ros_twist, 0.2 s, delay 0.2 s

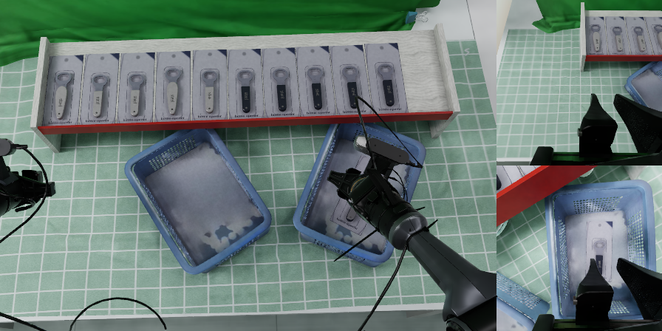R 327 -217 86, 34 -15 -93, -44 -90 -2, 39. L 321 387 198, 55 -1 -83, 0 -100 1, 33. Camera 28 11 1024, 35 -1 -94, -2 -100 0

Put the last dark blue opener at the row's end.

right_twist: {linear: {x: -0.010, y: 0.004, z: -0.018}, angular: {x: 0.01, y: -0.01, z: -0.02}}
right_gripper: {position: 0.040}
left_twist: {linear: {x: 0.000, y: 0.000, z: 0.000}, angular: {x: 0.00, y: 0.00, z: 0.00}}
left_gripper: {position: 0.034}
